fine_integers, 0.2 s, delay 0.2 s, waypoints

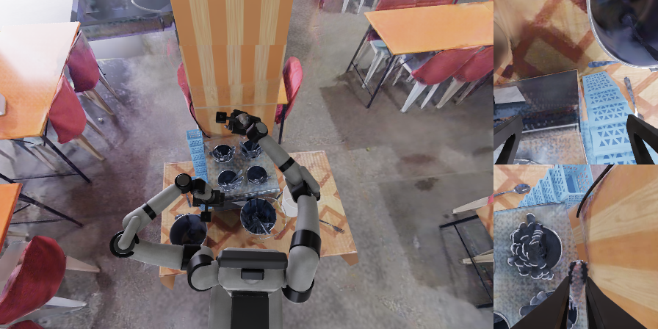R 598 108 469, 31 50 -81, 94 -2 35, 13. L 307 188 268, 1 1 -100, -2 100 1, 89. Camera -121 23 1398, 50 0 -87, 4 -100 2
59788,10780,46877,-19556,-21058,-9231,1346,30713,18833,26808,-309,31338,96,8907

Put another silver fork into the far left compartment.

59721,13652,47669,-19327,-19465,-9205,0,30712,18834,26808,-307,31338,96,8907
